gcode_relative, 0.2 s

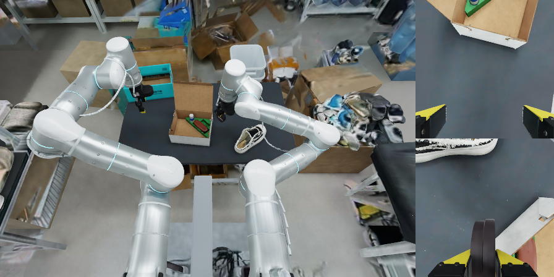R 745 -78 180, 12 11 -99, -61 79 2, 24. L 739 392 270, 0 0 -100, -99 -12 0, 85. Camera -117 -18 1266, 53 2 -85, 0 -100 -2

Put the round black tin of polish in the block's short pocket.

T1 G91 G1 X1.5 Y11.2 Z-0.2 A0.4 B-0.4 C0.5 S0.0
T2 G91 G1 X0.0 Y0.0 Z0.0 A0.0 B0.0 C0.0 S85.1
